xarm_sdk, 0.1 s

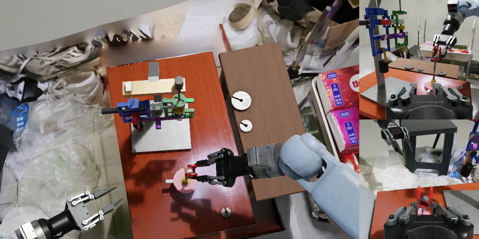R 336 -56 152, 11 78 -62, 99 -10 4, 26. L 303 138 164, 40 -88 -26, -91 -41 0, 31. Camera 108 6 1352, 30 -4 -95, -13 -99 0
right.set_servo_cartesian([336.0, -56.0, 152.4, 176.1, -51.9, 87.1])
right.set_gripper_position(211)
left.set_servo_cartesian([303.5, 137.9, 163.5, -179.4, -75.2, -66.5])
left.set_gripper_position(259)

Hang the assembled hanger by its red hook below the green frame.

right.set_servo_cartesian([338.5, -64.6, 152.3, 175.8, -53.5, 82.3])
right.set_gripper_position(0)
left.set_servo_cartesian([303.2, 138.0, 163.4, -179.4, -75.2, -66.5])
